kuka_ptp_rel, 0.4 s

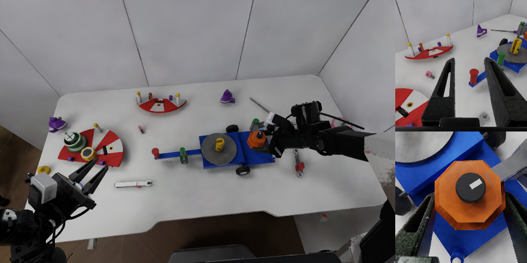R joints 9 108 -59 4 33 -37, 376 -177 78, 37 59 -72, 84 -55 -1, 60. L joints 23 79 -7 -75 -62 -3, 266 286 221, 78 -63 0, -63 -78 0, 28. Camera 73 61 688, 51 -5 -86, -9 -100 0

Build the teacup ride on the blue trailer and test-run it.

R: PTP_REL {A1 -0.31, A2 0.18, A3 2.18, A4 -3.14, A5 0.34, A6 0.29}
R: GRIP(44.5)
L: GRIP(27.8)
